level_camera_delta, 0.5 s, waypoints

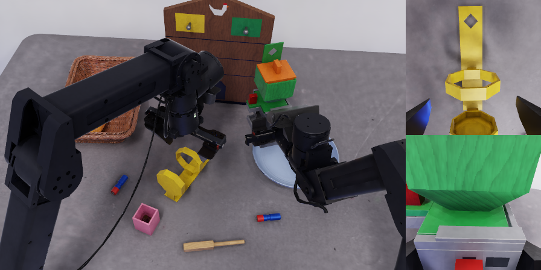R 152 626 591, -26 21 94, 96 0 26, 60. L -32 643 497, 5 100 5, 85 -1 -53, 83. Camera 743, 0 77 64, 100 0 0

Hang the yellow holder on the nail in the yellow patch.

R500500500500500500458 L503544506501500499501
